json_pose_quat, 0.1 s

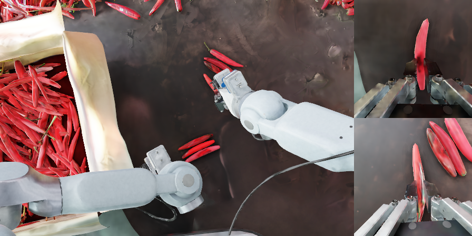R 417 -165 17, 38 20 -90, 47 -88 0, 11. L 179 30 18, 3 19 -98, 40 -90 -16, 11. Camera 167 -20 1242, 15 -2 -99, -11 -99 0
{"right": {"position": [0.417, -0.165, 0.017], "rotation": [0.054, -0.947, -0.234, -0.213], "gripper": 0.011}, "left": {"position": [0.179, 0.030, 0.018], "rotation": [0.090, -0.974, -0.203, -0.034], "gripper": 0.011}}

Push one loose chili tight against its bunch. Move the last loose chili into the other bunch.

{"right": {"position": [0.412, -0.169, 0.031], "rotation": [0.057, -0.944, -0.246, -0.212], "gripper": 0.006}, "left": {"position": [0.181, 0.013, 0.035], "rotation": [0.084, -0.979, -0.180, -0.039], "gripper": 0.006}}
